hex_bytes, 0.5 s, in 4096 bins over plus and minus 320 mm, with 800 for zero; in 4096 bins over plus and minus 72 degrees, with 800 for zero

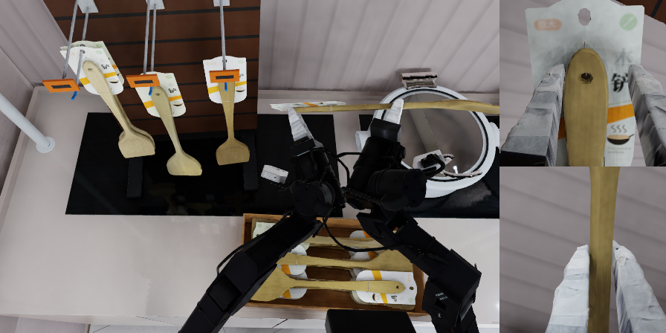R 274 581 385, 47 -12 87, 30 95 -3, 18. L 88 641 406, -35 -22 91, -35 -87 -35, 43. Camera 1042, 0 91 42, 100 0 0

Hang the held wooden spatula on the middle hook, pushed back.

7FA8048008017FD7EDFFF7F77FE80F7FE800807FFF
